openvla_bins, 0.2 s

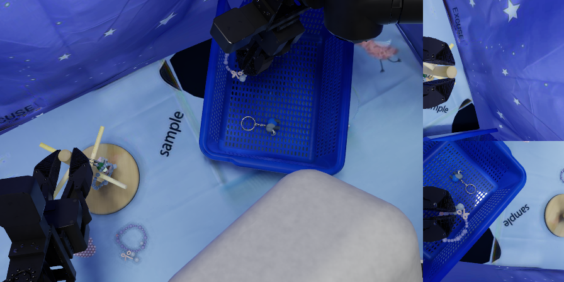R 62 -133 920, -25 36 90, -58 -80 16, 3. L -214 22 754, -8 -65 75, 99 -13 0, 19. Camera 1012, 0 -20 -98

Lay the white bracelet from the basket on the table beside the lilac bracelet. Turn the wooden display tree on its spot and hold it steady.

121 143 125 129 130 127 0 128 128 128 127 130 139 0
